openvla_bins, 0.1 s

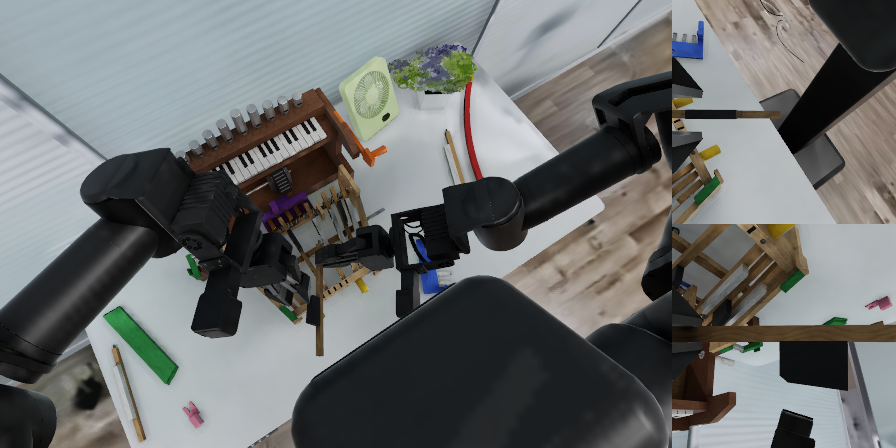R -20 63 674, -90 21 38, -44 -38 -82, 12. L -64 111 579, 43 60 67, -90 21 39, 26. Camera 848, 0 -31 -95

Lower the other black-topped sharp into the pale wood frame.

128 128 128 128 128 128 0 130 132 132 129 127 128 64
